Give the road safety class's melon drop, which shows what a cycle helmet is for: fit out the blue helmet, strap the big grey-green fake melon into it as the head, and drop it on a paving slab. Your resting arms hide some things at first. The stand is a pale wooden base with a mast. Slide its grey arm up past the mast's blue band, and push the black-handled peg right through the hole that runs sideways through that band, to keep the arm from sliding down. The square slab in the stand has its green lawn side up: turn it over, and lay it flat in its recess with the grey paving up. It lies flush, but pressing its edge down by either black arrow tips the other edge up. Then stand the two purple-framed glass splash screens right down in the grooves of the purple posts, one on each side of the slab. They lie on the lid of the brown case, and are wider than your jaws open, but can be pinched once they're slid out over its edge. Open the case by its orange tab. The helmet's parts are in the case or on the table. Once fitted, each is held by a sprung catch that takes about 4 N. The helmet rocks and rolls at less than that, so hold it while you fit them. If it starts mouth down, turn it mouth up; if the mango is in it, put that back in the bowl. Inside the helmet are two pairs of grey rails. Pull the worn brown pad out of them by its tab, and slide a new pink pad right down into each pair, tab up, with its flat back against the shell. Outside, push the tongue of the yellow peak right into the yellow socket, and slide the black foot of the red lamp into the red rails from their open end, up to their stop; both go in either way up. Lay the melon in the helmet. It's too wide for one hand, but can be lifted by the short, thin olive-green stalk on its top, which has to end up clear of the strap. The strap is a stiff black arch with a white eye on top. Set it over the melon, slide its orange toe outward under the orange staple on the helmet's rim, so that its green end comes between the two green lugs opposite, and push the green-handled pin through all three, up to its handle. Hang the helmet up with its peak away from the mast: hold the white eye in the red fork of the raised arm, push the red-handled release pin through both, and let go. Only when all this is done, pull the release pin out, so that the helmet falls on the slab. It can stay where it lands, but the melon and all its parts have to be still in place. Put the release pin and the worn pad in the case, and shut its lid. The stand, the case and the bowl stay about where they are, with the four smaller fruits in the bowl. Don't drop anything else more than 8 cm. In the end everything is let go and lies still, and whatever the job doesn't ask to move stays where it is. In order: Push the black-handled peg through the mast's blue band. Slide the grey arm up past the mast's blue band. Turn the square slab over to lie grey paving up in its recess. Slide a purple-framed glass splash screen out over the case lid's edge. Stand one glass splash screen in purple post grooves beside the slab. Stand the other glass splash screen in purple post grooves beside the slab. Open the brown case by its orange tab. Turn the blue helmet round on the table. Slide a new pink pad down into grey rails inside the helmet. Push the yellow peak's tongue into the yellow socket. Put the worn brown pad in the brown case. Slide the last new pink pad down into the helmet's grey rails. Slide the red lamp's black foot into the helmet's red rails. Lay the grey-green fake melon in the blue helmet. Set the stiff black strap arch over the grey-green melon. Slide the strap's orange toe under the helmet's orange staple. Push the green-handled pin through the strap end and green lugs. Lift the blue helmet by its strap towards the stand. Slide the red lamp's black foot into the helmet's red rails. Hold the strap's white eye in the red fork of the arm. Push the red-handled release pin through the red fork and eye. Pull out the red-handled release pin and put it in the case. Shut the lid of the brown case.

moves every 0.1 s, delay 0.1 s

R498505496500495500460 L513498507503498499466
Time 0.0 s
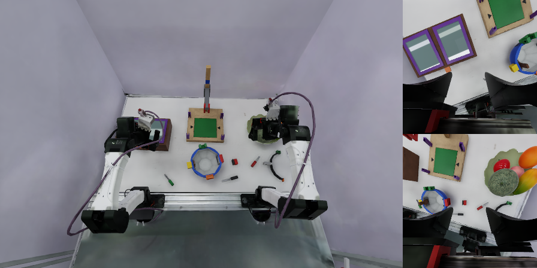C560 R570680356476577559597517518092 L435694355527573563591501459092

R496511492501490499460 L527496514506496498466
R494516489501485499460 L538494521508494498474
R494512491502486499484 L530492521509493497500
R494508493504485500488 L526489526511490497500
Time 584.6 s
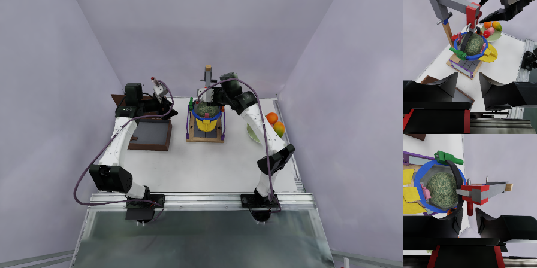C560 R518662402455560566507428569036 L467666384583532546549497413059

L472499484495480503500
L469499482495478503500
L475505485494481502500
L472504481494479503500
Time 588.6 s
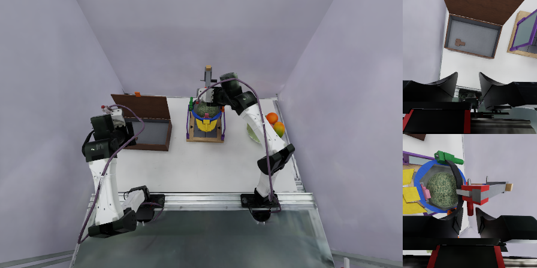C560 R518662402455560566507428569036 L414675347489572569599502515059

hold
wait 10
R500500500500500500464
R500500500500500500464
R500500500500500500476
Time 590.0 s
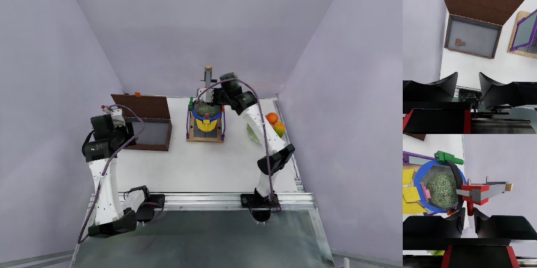C560 R518662402455559567507428569020 L414675347489572569599502515059

R500500500499500501485
R500500500499500501485
R500500500499500501485
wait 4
R507500499500499501490
R513499499500498501490
R519500497
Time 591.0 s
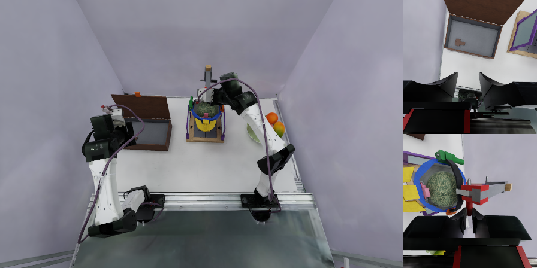C560 R518662402455559567507428569015 L414675347489572569599502515059

R526500497
R531500496
R536500496499501497490
R538501496499503495490
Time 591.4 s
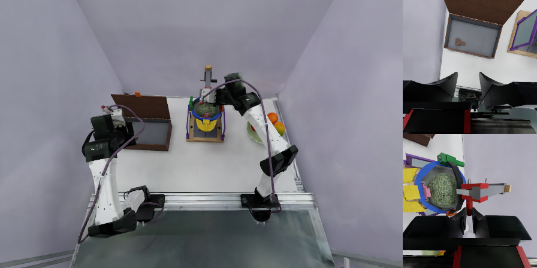C560 R519662402447556564506428569016 L414675346489572569599502515059

R540501496499505494490
R536501497499506495490
R532501497499506495490
R531502498499506495490
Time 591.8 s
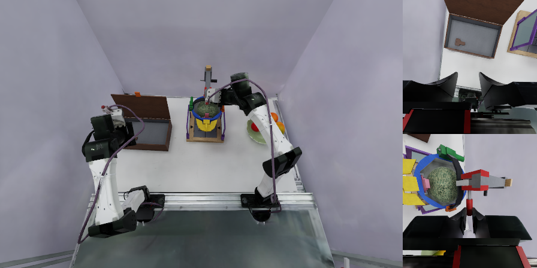C560 R524662402447557563506428569016 L414675346489572569599502515059

R531501498500506495490
R532501498500506495490
R529502499500506495490
R521502500500505495490
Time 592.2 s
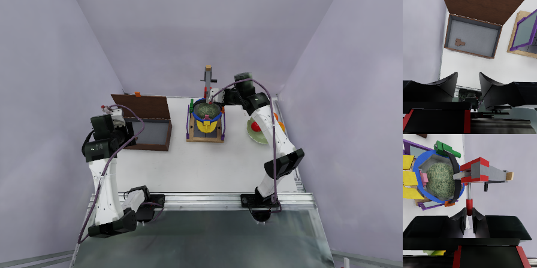C560 R530661401450558565508429570016 L414675347489572569599502515059

R511505500500502496490
R507507500499501496490
R507506501500501496490
R507506501500501496490
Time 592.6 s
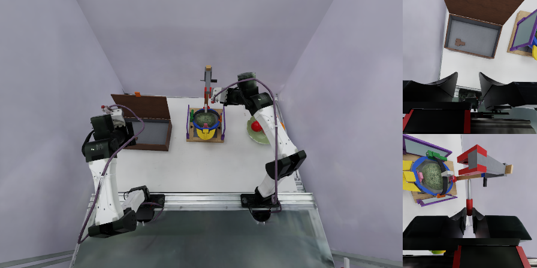C560 R532660401452558566509429569016 L414675347489572569599502515059

R506506501500501497490
R505504501
R504500500
R502497500
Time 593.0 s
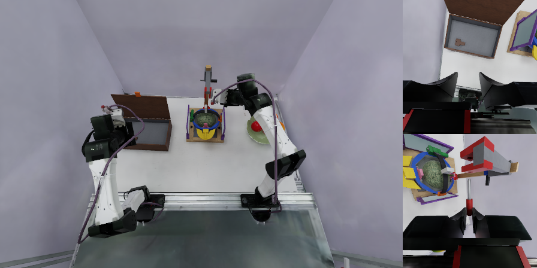C560 R533663401454560566507429570016 L414675347489572569599502515059

R501497500
R500497499
R499498500
hold
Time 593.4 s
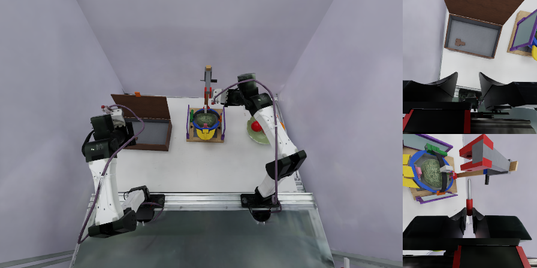C560 R534662401455560566507428569016 L414675347489572569599502515059

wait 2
R500499485498501502490
R500498470496501504490
R501498457494502506490
R494497452493503509490
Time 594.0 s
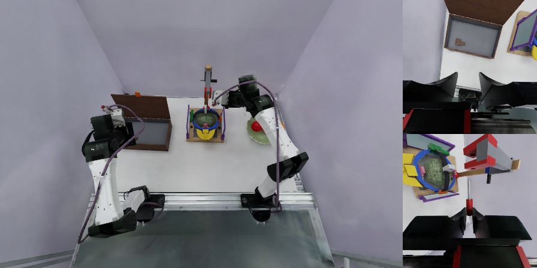C560 R535662397455560566508429570016 L414675347489572569599502515059

R483501451491503511490
R480508463490503509490
R471517476489504509490
R465522486488505508490
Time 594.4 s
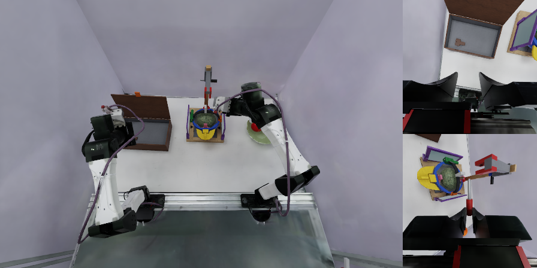C560 R532659382450558564515433573016 L414675347489572569599502515059

R461524490489505508490
R455522495490505509490
R453523501491506509490
R450526505491506509490
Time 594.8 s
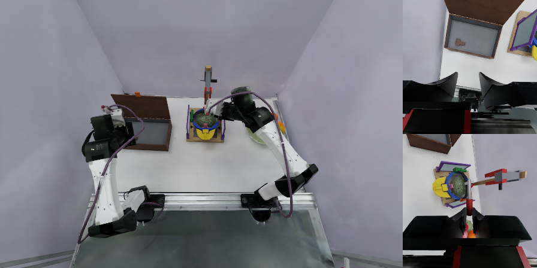C560 R522663378447560560520440578016 L414675347489572569599502515059

R459522505493505507490
R459519505493505508490
R457517504494505508490
R450518504493505509490
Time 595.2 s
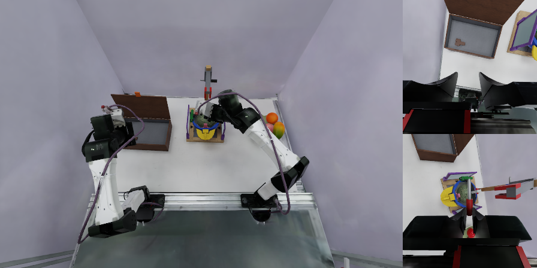C560 R511669378446562557525447581016 L414675347489572569599502515059

R456514504494504508490
R455510504495504509490
R455506504496505510490
R448505503496505512490
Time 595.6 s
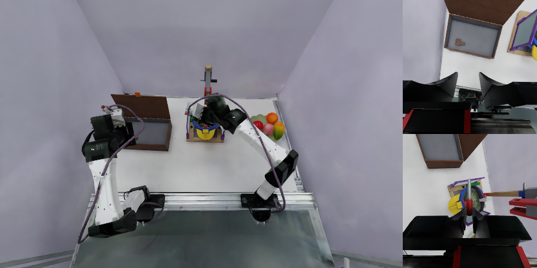C560 R499676377444564553529455584016 L414675347489572569599502515059

R454505503497504510490
R454509503496504510490
R454509504495505510490
R447509504495505511490
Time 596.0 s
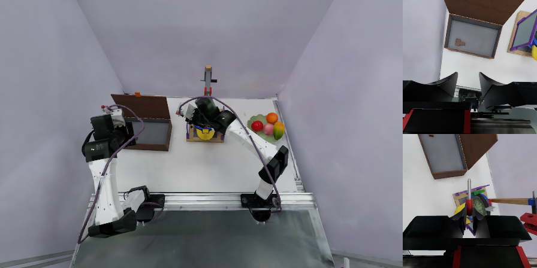C560 R489679377442563552533460586016 L414675347489572569599502515059

R455507503496504509490
R455512501495504509490
R456514501495504510490
R450514503495504511490
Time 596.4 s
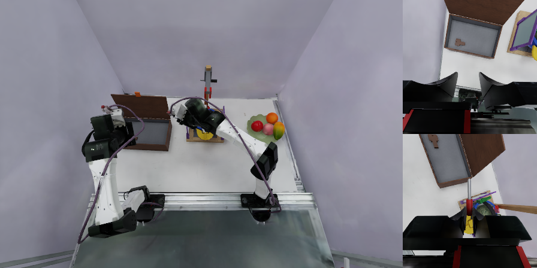C560 R477684377440562550537467587016 L414675347489572569599502515059

R445519503494504512490
R445522503494504512490
R447523502494504512490
R449523502493504512490
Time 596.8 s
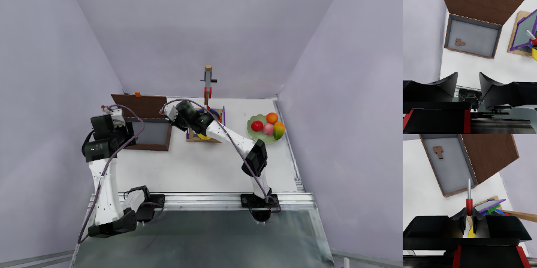C560 R465692377437561547542475588016 L414675347489572569599502515059

R449522503494504512490
R449521503494504513490
R450524502494504513490
R449525501493504513490
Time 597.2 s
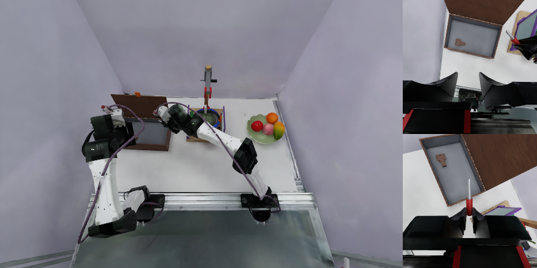C560 R455699379435560546546483587016 L414675347489572569599502515059

R450524501493503512490
R450525500493503512490
R451527499493503512490
R457524497494502511490
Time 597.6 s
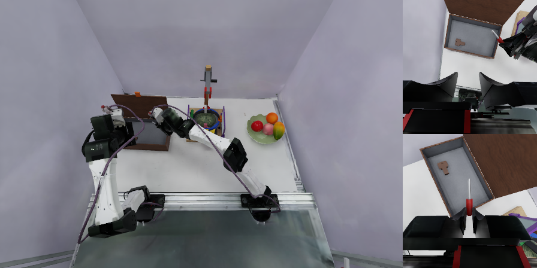C560 R442709381432557545551492586016 L414675347489572569599502515059

R463526497495501509490
R469526497496501508490
R475518497498500507490
R479517497499500507490
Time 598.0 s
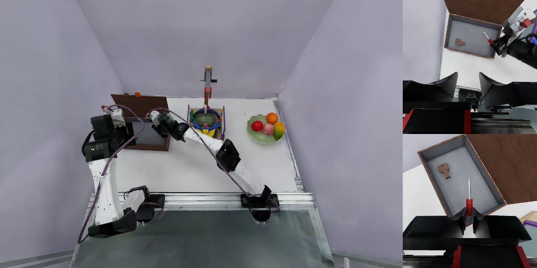C560 R437717381431557544552497585016 L414675347489572569599502515059

R481516496500499506490
R482517495500499506490
R485520494499499504490
R486525492498499502490
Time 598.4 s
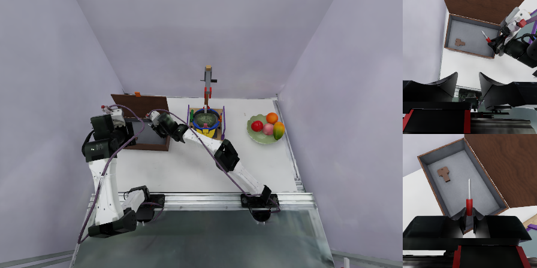C560 R435718383429553546553498585016 L414675347489572569599502515059

R487526492
R487526492
R488526492
R488526492
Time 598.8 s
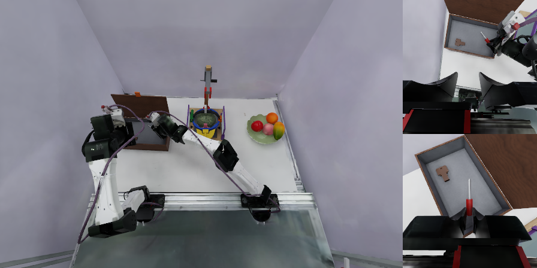C560 R434721383428553546553499585016 L414675347489572569599502515059

R489526492
R489524492
R490522491
R490520491
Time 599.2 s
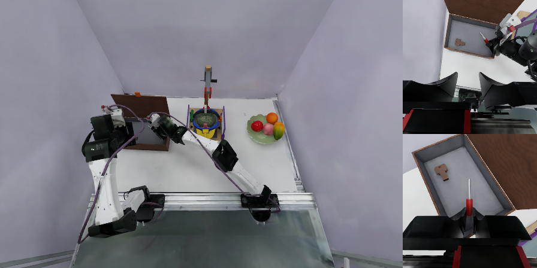C560 R433723383428553546553499585016 L414675347489572569599502515059

R490518491
R491517491
R491517491
R492517492
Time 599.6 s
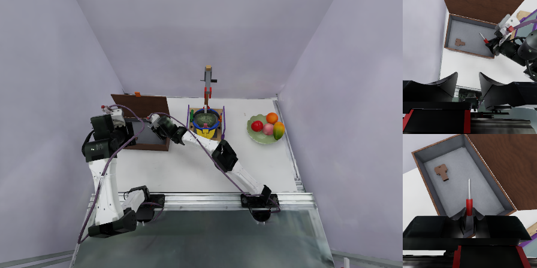C560 R432724383428552546553499585016 L414675347489572569599502515059

R495512494
R498505498
R500497501
R500493503
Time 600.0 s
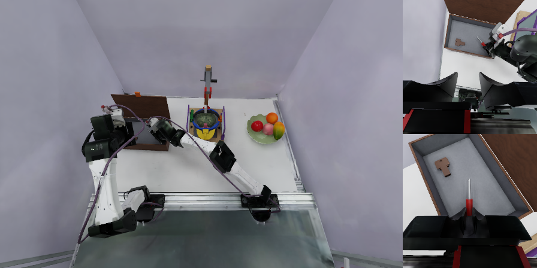C560 R431729380428554544552501585016 L414675347489572569599502515059

R500494503
R501495503
R501495502
R501495502
R501495502
R501495502
R500495501
R500496500
R500495500
R500496500
R500496500
R500496500
R500496500
R500496501
R500496500
R500496500500500500517 L499499513500495494494
R500496500500500500517 L499499526500489488494
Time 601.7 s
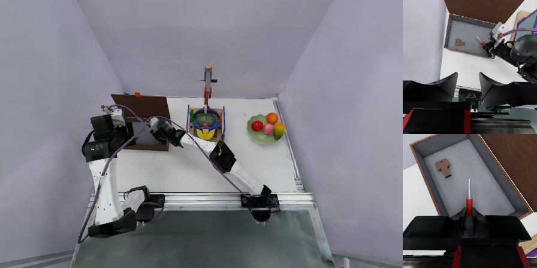C560 R431729380428554544552501585016 L414675347489572569599501515059

R500496501500500500516 L498497537501484483495
R500496500 L498498542502481479500
R500481500 L498497539503481480500
R501467499 L500492534505482481500
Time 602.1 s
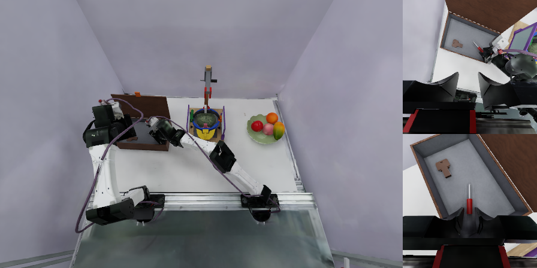C560 R430729380428554544552501585032 L414676356490576564596490527054

R502455499 L500489532506483483500
R512454495 L500490532505484482500
R523460490498501498500 L499493533504484482500
R529468487497502496500 L499495531504485483500
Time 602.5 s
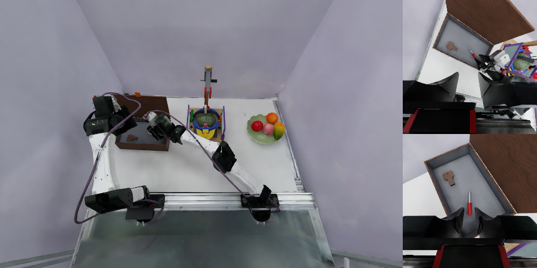C560 R430716380427551544552501585032 L414675365491576564588476541054

R534472486497502496500 L499495530504485483500
R536480487497503496500 L499494529504485483500
R541490486496504494500 L498492530504485483500
R531499492496504495500 L498493523504488487500
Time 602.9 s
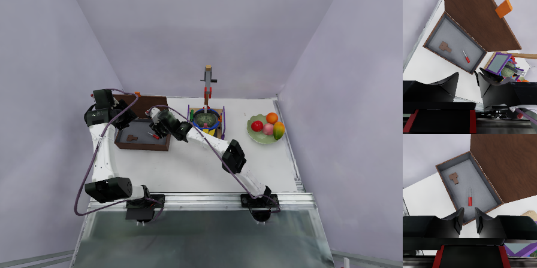C560 R439702375427552544552501585032 L415675374493577563578465551054

R531497493496505496500 L498494522503488487500
R534496493496505495500 L498494523503488486500
R541496490495506494500 L497493528503486485500
R533496494497505495500 L497497520502489487500
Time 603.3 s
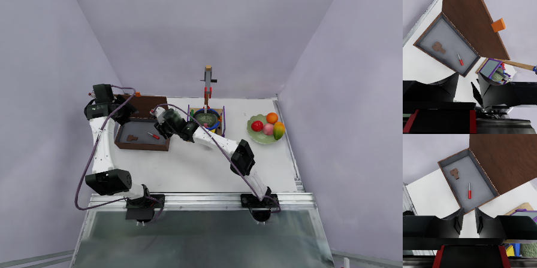C560 R448696371429555544553502585032 L415673382495577564567455559054

R534493494497506496500 L497498520501489487500
R537496492497506495500 L498497521502488486500
R543502489495506493500 L497494526502487485500
R548502488495507493500 L497497527501486483500
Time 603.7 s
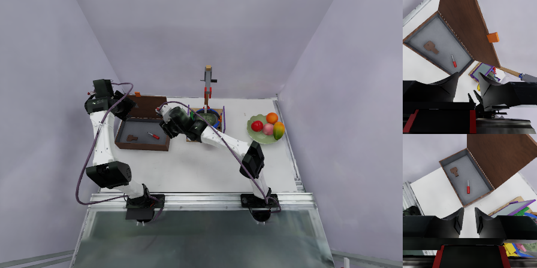C560 R457689367430556545555502583032 L415672389496577564556448565054

R549500488495507494500 L497498527501485482500
R550502487495507494500 L498498525500485482500
R550507486495507493500 L498498524500485482500
R549511486495507493500 L498497524500485482500
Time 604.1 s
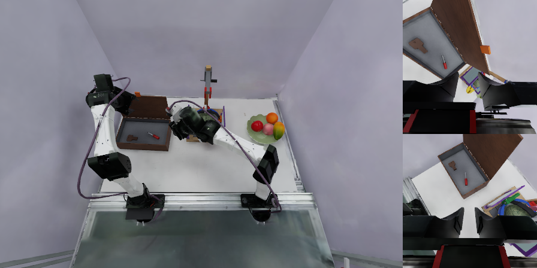C560 R469683363432557547558502581032 L415672397498576565542442570054

R550514486494507492500 L498499524499485482500
R537517491495506493500 L498500515498489486500
R537517492495506493500 L498501515498489486500
R539519490495506492500 L499501515498489485500
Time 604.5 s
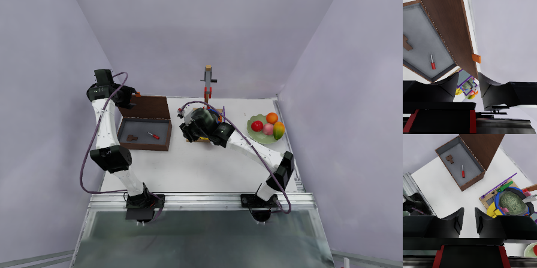C560 R481679358435558548561502579032 L414671406500576565526437573054

R546521487494506491500 L499499519499487483500
R537519491494506492500 L499501514498490486500
R538515490495506493500 L499504506498493490500
R539516489495506493500 L500503499497496493500
